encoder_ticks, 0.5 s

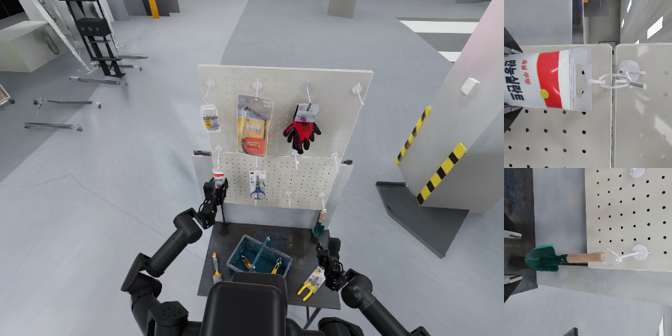R joints 21 -64 -3 -136 -80 24 -49, 449 -309 337, 87 -5 -50, -6 -100 0, 36. L joints -41 43 -32 -113 63 30 40, 638 196 549, 100 -8 -3, -8 -100 0, 45. Camera -113 -1 1406, 70 4 -71, 6 -100 0
2286,1317,2018,497,1136,2327,1493,36,1576,2532,1687,760,2769,2388,2509,45

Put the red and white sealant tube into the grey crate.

2286,1317,2018,497,1136,2327,1493,37,1576,2550,1707,711,2809,2414,2545,0
